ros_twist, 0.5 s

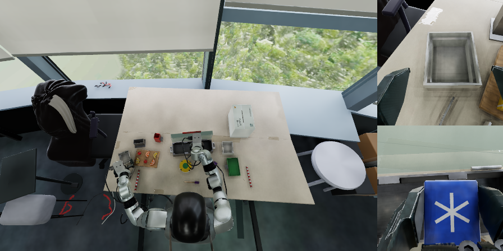R 401 -29 71, 64 1 -77, 6 -100 4, 50. L 276 406 55, 78 36 -51, 42 -91 1, 82. Camera 62 0 1050, 43 2 -90, 3 -100 -1

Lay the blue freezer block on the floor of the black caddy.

right_twist: {linear: {x: 0.002, y: 0.030, z: -0.013}, angular: {x: 0.03, y: 0.02, z: 0.07}}
right_gripper: {position: 0.040}
left_twist: {linear: {x: 0.000, y: 0.000, z: 0.000}, angular: {x: 0.00, y: 0.00, z: 0.00}}
left_gripper: {position: 0.082}
